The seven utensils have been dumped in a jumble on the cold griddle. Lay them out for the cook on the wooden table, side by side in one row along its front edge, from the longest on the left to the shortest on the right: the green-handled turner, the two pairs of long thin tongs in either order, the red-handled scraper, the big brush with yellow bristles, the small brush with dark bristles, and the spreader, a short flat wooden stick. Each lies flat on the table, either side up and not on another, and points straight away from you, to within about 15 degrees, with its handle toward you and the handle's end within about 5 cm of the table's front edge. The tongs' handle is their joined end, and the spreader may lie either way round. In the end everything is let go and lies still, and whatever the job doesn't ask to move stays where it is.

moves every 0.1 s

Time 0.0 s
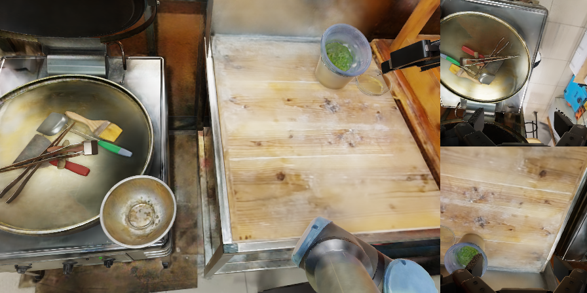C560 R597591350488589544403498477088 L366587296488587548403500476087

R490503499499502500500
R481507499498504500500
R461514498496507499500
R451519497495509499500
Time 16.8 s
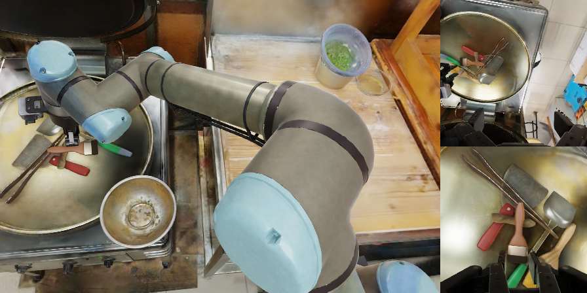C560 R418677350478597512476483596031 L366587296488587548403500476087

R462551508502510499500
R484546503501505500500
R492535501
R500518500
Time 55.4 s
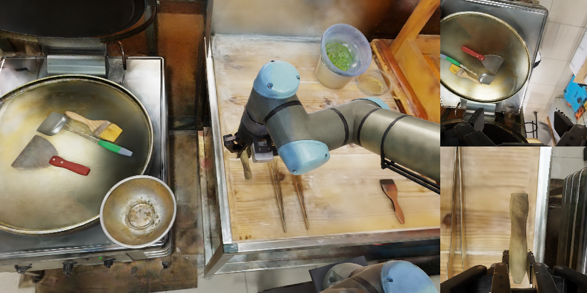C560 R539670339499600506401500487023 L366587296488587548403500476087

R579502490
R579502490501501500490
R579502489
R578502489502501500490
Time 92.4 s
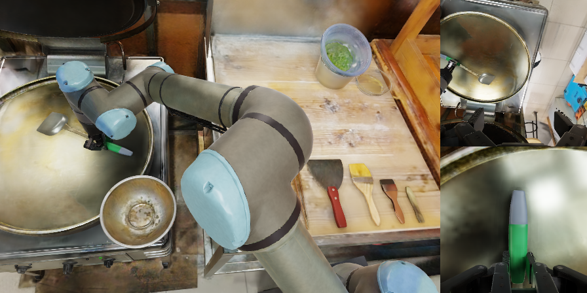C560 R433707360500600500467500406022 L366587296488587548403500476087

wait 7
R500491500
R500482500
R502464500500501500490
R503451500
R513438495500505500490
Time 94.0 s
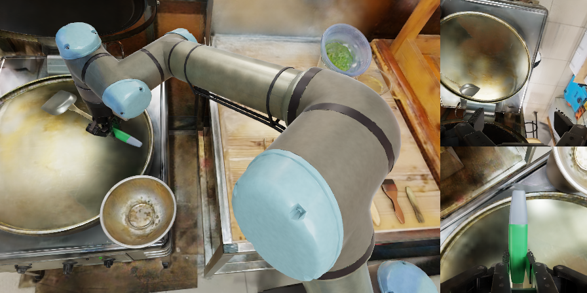C560 R449675353501600500452500412022 L366587296488587548403500476087

R566475473500520500490
R569489471500521500490
R570493470501521500490
R570498470501521501490
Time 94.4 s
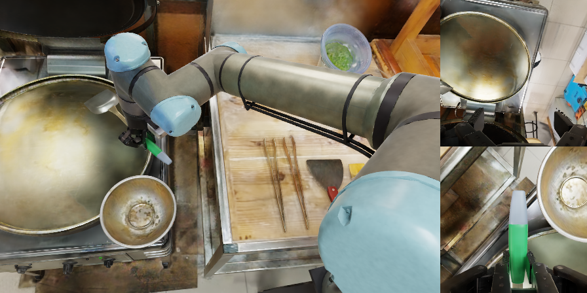C560 R474671343501600500431500428022 L366587296488587548403500476087

R570498471501521501490
R570498471500521500490
R570498470500521500490
R570498470500521500490
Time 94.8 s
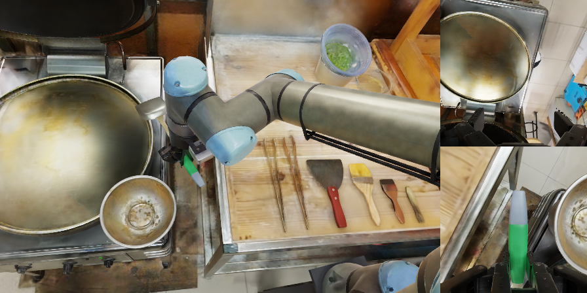C560 R499671332500600500415500448022 L366587296488587548403500476087

R570498470500521500490
R569500470500521500490
R570503470500521500490
R568510472501521501490
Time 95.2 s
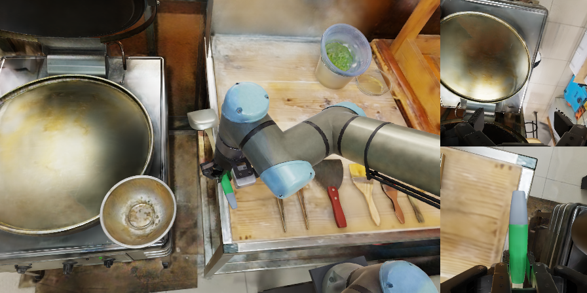C560 R525672320500600500404500472022 L366587296488587548403500476087

R566516473500520500490
R551526478500516500490
R538532484500512500490
R519530492501506500490
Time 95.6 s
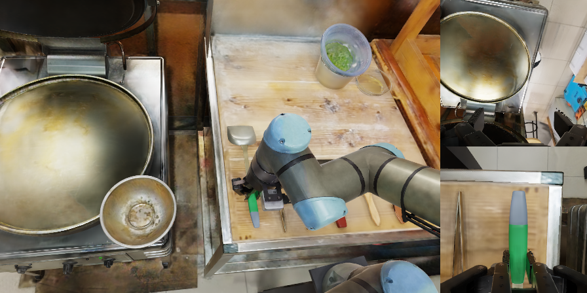C560 R541679313500600500401500490022 L366587296488587548403500476087

R509525496
R501513500
R500506500
hold
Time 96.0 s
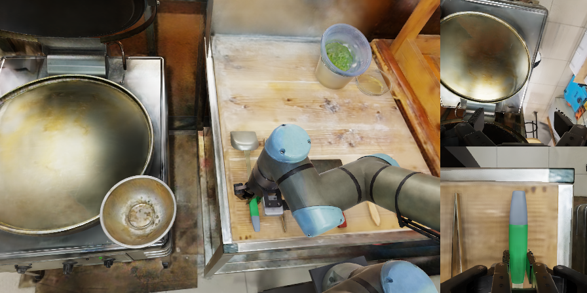C560 R544686312500600500400500492022 L366587296488587548403500476087

hold
R500506500
R500512500
R500515499
R500512499
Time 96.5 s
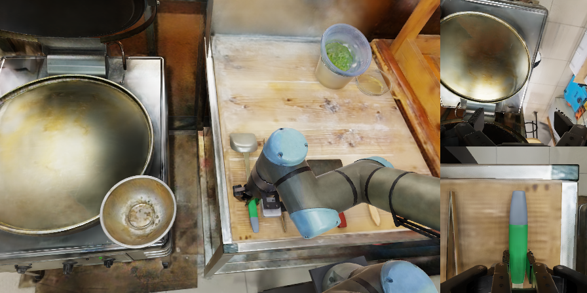C560 R544689313500600500400500492022 L366587296488587548403500476087

R500506499
R500503500
hold
hold
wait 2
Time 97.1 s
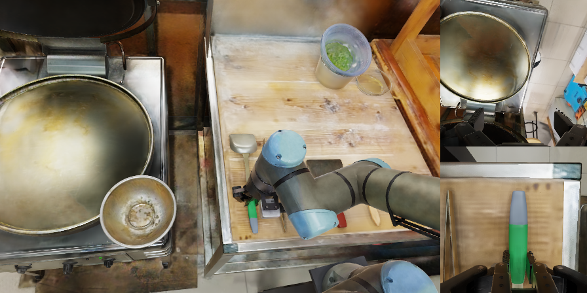C560 R544691313500600500400500492022 L366587296488587548403500476087

R500500500500500500515
R500499500500500500515
R500499500500500500515
R500499500500500500509
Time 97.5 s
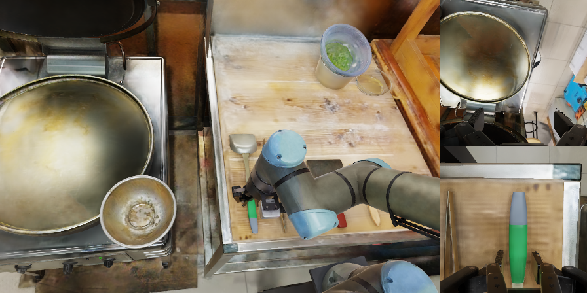C560 R544691312500600500400500492037 L366587296488587548403500476087

hold
hold
R500490500
R501480500
R505460503
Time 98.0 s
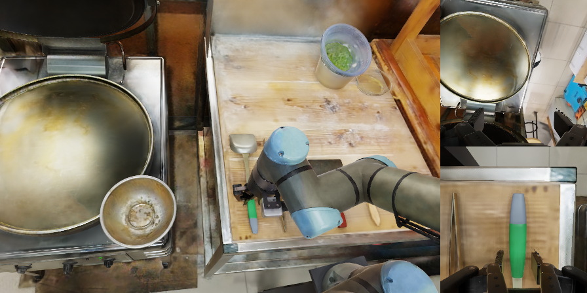C560 R544686312500600500400500492037 L366587296488587548403500476087

R508448506
R518435512
R525433516500501500500
R536434522
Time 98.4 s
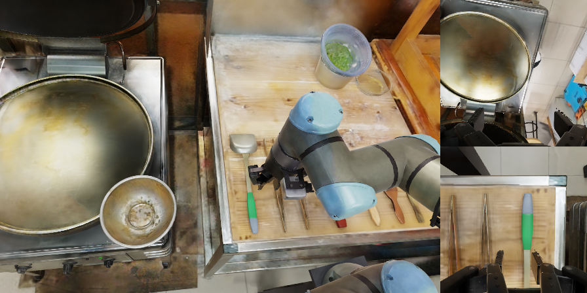C560 R549666316500600500400500492037 L366587296488587548403500476087

R540438525500502501500
R546444529
R547447530500502500500
R550450531
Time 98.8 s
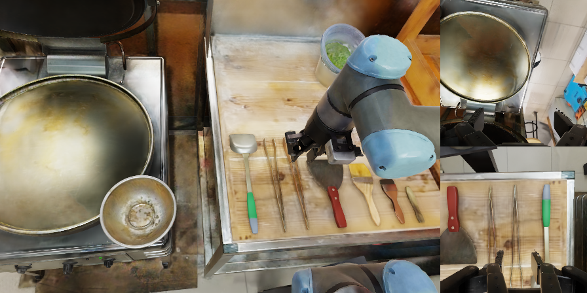C560 R567643327500600500400500494037 L366587296488587548403500476087

R551450531500502500500
R552451532
R551451532500502501500
R546456529
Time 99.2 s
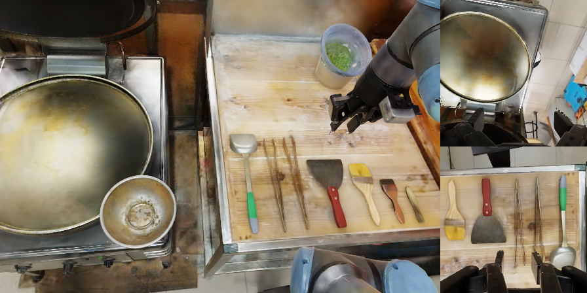C560 R585625339500600500400500496037 L366587296488587548403500476087

R542460527
R531471519500501500500
R523478515
R510491506
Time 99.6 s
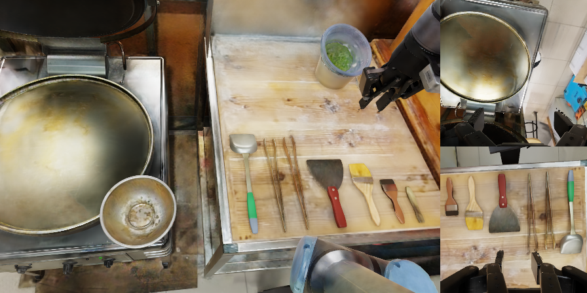C560 R596614345500600500400500498037 L366587296488587548403500476087

R505496503
hold
hold
hold
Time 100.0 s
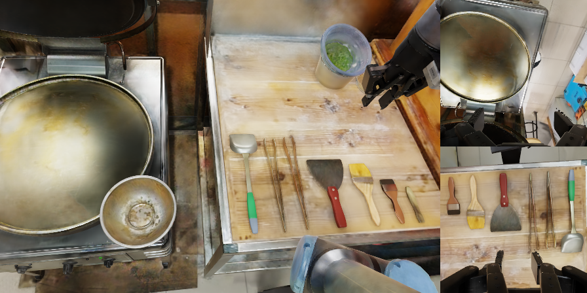C560 R597614346500600500400500498037 L366587296488587548403500476087

hold
hold
hold
hold
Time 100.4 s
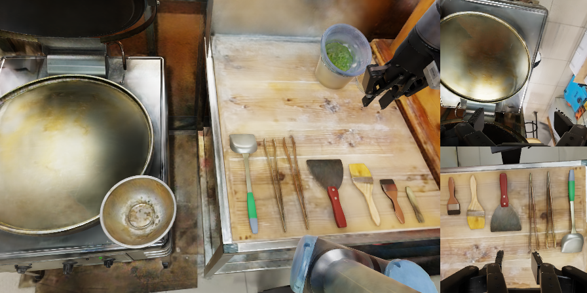C560 R597614346500600500400500498037 L366587296488587548403500476087

hold
hold
hold
hold
